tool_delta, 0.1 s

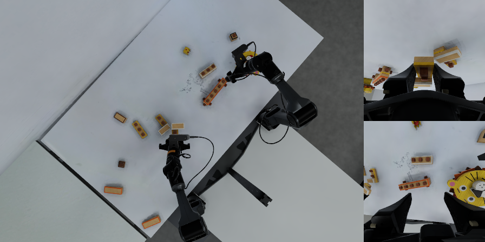R 242 1192 270, -30 95 -6, 76 28 59, 78. L -37 1255 -28, 2 82 58, -100 4 -1, 31. Camera 1340, 0 100 4, 100 0 0

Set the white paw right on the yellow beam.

R490481507503496515501 L480466511505497510469
